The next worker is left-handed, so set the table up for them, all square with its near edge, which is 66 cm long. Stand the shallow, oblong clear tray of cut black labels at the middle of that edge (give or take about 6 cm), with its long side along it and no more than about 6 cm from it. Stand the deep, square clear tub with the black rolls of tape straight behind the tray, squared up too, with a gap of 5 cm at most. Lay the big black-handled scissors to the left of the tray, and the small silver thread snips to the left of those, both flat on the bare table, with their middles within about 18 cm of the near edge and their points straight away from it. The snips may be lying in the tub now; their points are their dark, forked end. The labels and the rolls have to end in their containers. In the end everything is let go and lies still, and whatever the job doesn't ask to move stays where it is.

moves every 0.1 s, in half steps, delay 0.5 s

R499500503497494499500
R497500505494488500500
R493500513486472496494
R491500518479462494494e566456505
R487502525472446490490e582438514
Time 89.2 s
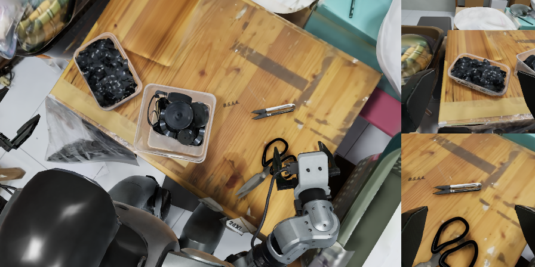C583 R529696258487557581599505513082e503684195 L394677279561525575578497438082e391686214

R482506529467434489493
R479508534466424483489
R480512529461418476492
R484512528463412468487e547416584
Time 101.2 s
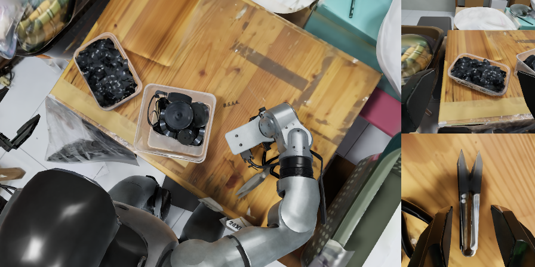C583 R508724265476596488461502592035e521662227 L394677279561525575578497438082e391686214

R500504494
R501504496498500501464
R501504496498498501464
R501504496498498501478
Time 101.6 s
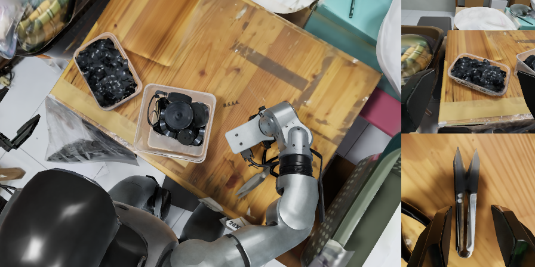C583 R508724266477597489461500592036e520662228 L394677279561525575578497438082e391686214

R501504496499500498482
R499502496499500498483
R501502496499500498483
R501492496
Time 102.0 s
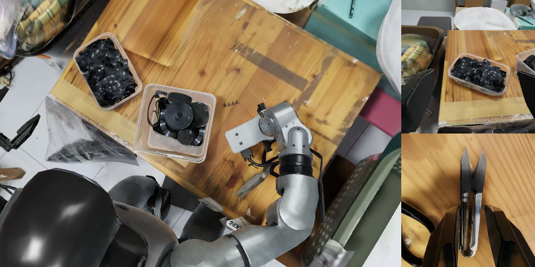C583 R508724266476596489461500592020e520662228 L394677279561525575578497438082e391686214

R503480497
R502464499
R499452504
R499462509
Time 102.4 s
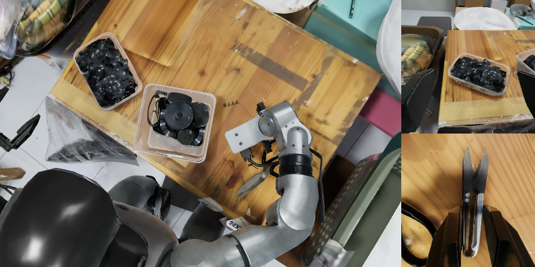C583 R508724266476597489460501592018e520662228 L394677279561525575578497438082e391686214

R497476511
R497486511
R499488511
R499488511
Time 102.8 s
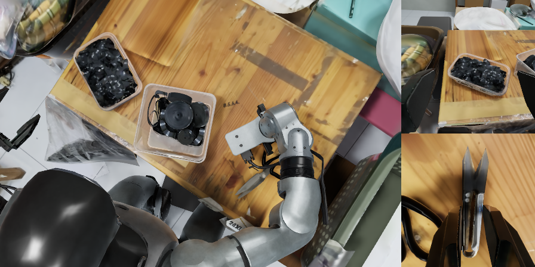C583 R508721264477597487460503592018e522661226 L394677279561525575578497438082e391686214

R500492506
R501496504
hold
hold
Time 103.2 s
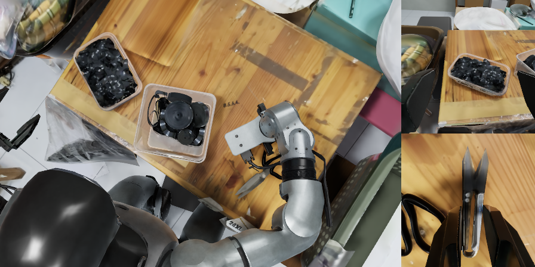C583 R508719264477596487460503592018e522659226 L394677279561525575578497438082e391686214

hold
hold
R491500486500492500490
R482500470500486500490
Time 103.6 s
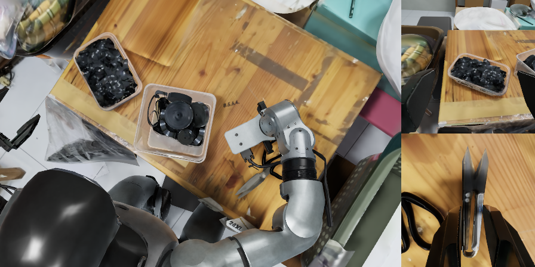C583 R508718265477597489460501592018e523659226 L394677279561525575578497438082e391686214

R460500439500470500490
R447502416500458500490
R436502401500448500490
R430506394501444502490
R438520408501452502490
R450534426501460502490
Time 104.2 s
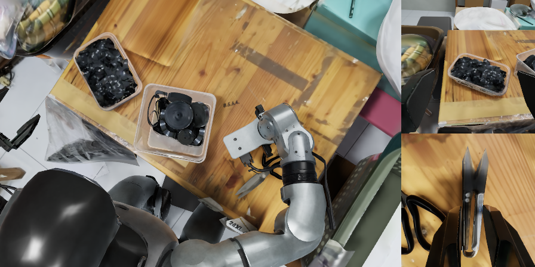C583 R506718260477596487454502589018e524658222 L394677279561525575578497438082e391686214

R472540456500478500490
R483538474500488500490
R491524486
R496516487
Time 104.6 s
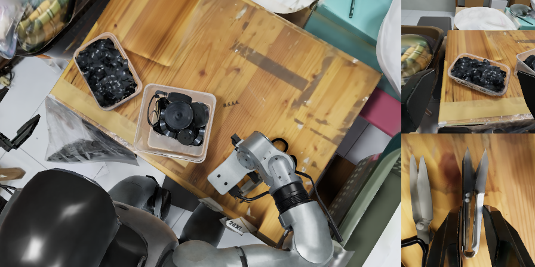C583 R496718243482596481430501571018e526657215 L394677279561525575578497438082e391686214

R496508489496498501522
R494508487496498501522
R494508487496498501517
R492506488
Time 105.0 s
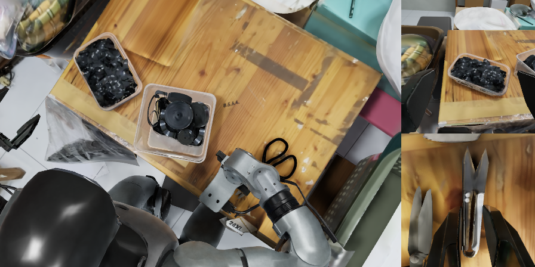C583 R492723239484597481424500564018e526659213 L394677279561525575578497438082e391686214

R495504491
R496502493
R499502496
hold
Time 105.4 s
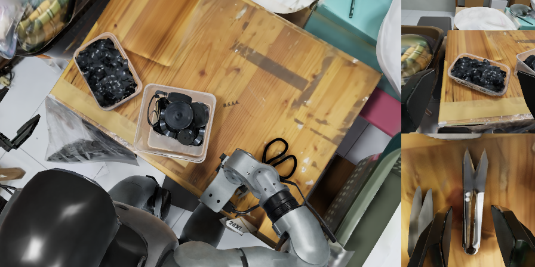C583 R493724239484597481423500564037e526660213 L394677279561525575578497438082e391686214

hold
hold
hold
R500482500
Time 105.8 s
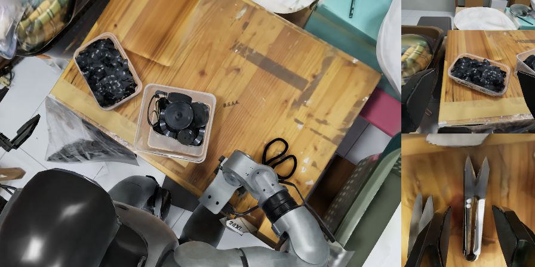C583 R492724238484597480423501564038e525660213 L394677279561525575578497438082e391686214

R500462500
R487424506497512505500
R477398513496522508500
R452396521493542517500
R433406527489556524500
R416440534489572533494
R409468538490580535494e495520516
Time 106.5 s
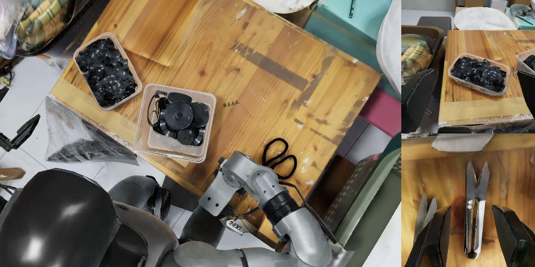C583 R492721237484596479423501564038e526658213 L394677279561525575578497438082e391686214

R406488542495584537493e487538512
R411494542499584536500
R421498537501576531495
R435494539508568525500
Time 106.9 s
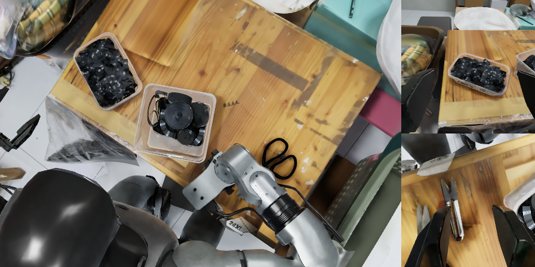C583 R483705241469593481441497581037e527654213 L394677279561525575578497438082e391686214

R458496528507550517500
R473498521507534510500
R491498513505518503500
R496496508503506501500
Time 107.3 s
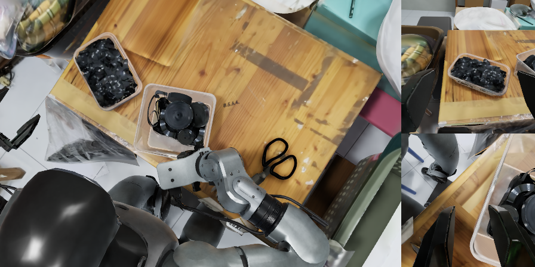C583 R466703248442582499487492599029e525661215 L394677279561525575578497438082e391686214

hold
hold
hold
R498504501
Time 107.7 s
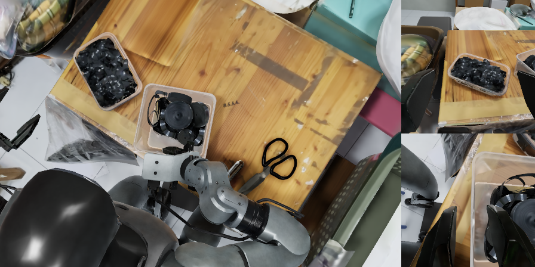C583 R458702252437575519516489598027e520670215 L394677279561525575578497438082e391686214

R498510501502500499500
R498524501
R499536503504500499500
R499542504
R500544506
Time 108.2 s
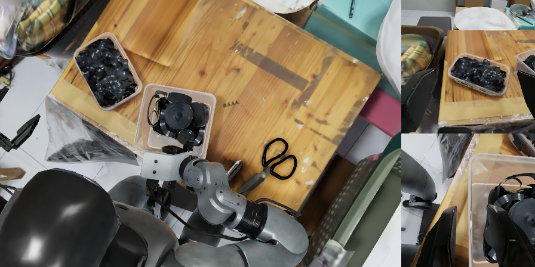C583 R458702252437575520518489598027e519671216 L394677279561525575578497438082e391686214

R502534506
R501526504
R498512501500500500473
R497506499500500500473
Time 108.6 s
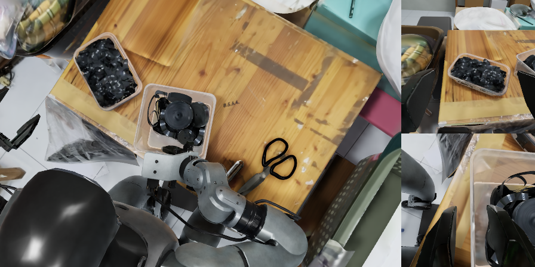C583 R457706253437575521518488598027e519672214 L394677279561525575578497438082e391686214

R497502499500500500486
hold
R499502496
R499502496
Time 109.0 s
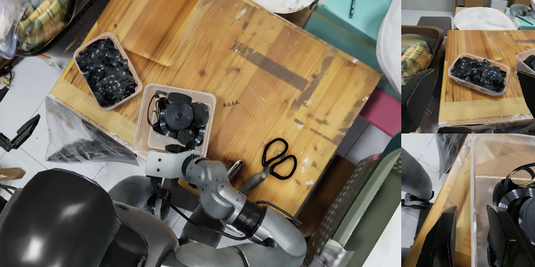C583 R458712254437575521518487597021e519672213 L394677279561525575578497438082e391686214

R499492498
R499480498
R499470498
R499462503
R498470507
R500480508507500502497
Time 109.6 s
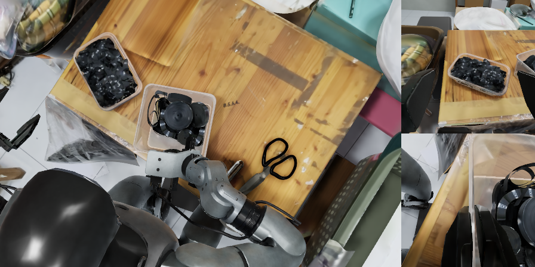C583 R457712254437575522519487597004e518673213 L394677279561525575578497438082e391686214

R500488508
R499490509
R496488508
R498490507
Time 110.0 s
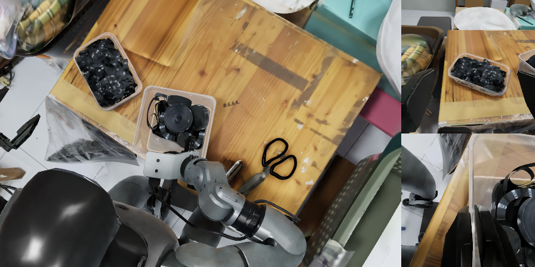C583 R457709253438576520519490598004e519672214 L394677279561525575578497438082e391686214

R498490507
R500494506
R499498504
R501498502
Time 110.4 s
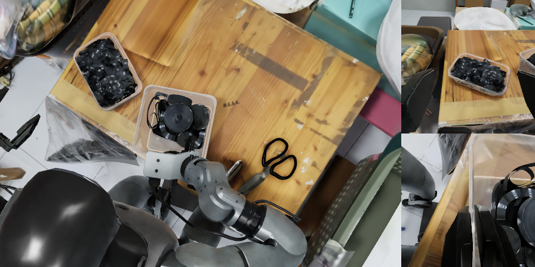C583 R458708253438576520519489598004e519672214 L394677279561525575578497438082e391686214

hold
hold
hold
hold
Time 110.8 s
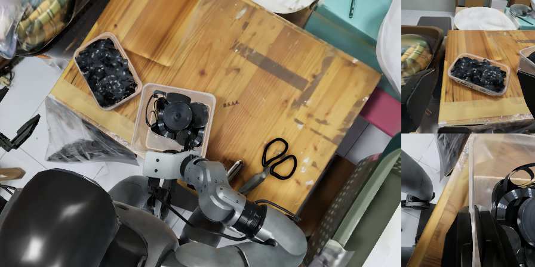C583 R457707253437575522519487597004e519672214 L394677279561525575578497438082e391686214

R507500510500504500497
R513500521500508500497
R531502547497518499497
R545504566497526499497
R558502585497534499497
R562502594498538501497
R563502596498538501497
